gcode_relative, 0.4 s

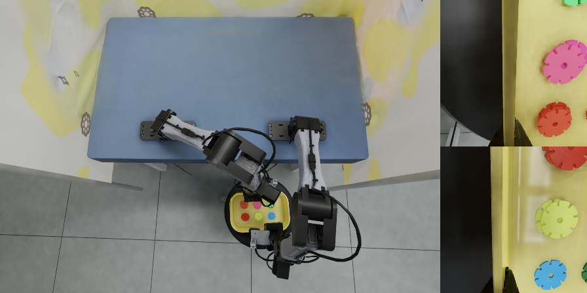R -359 -152 -217, 19 18 -97, 98 5 20, 3. L -210 -81 -216, -15 -1 -99, -99 -6 15, 3. Camera -252 3 852, 22 4 -97, 1 -100 -4

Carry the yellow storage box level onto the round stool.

T1 G91 G1 X0.1 Y0.2 Z-9.8 A0.1 B-0.3 C0.0 S0.0
T2 G91 G1 X-0.1 Y0.6 Z-9.5 A0.2 B0.0 C0.0 S0.0
